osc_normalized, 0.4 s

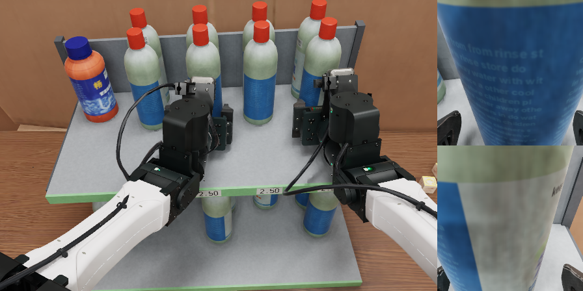R 533 -142 312, 97 7 -23, 8 -100 1, 78. L 526 79 308, 97 -6 -23, -7 -100 -3, 79. Camera -9 8 793, 67 6 -74, 4 -100 -5

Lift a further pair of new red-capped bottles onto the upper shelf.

[-0.616, -0.074, -0.036, -0.002, -0.014, -0.055, -0.62, -0.626, 0.053, -0.029, -0.009, -0.028, 0.171, -0.63]
